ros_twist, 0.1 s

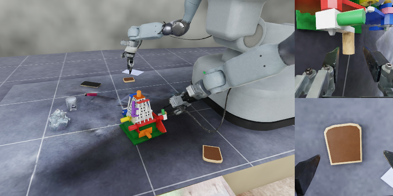R 345 -615 69, 17 -1 -99, -9 -100 0, 96. L 309 41 86, 46 -51 -72, 17 -75 64, 37. Camera 642 747 584, -28 -83 -48, -95 31 0

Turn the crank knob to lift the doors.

right_twist: {linear: {x: 0.000, y: 0.000, z: 0.000}, angular: {x: 0.00, y: 0.00, z: 0.00}}
right_gripper: {position: 0.096}
left_twist: {linear: {x: 0.016, y: -0.020, z: -0.023}, angular: {x: 0.00, y: 0.00, z: 0.00}}
left_gripper: {position: 0.036}
